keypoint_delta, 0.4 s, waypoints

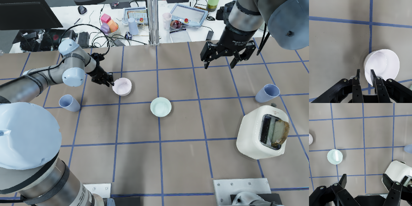R 206 425 330, -2 100 0, 100 2 0, 87. L -302 727 461, 26 97 1, 97 -26 4, 29. Camera 799, -5 91 41, 100 5 0

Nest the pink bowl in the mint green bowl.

L506524498496500501505498501
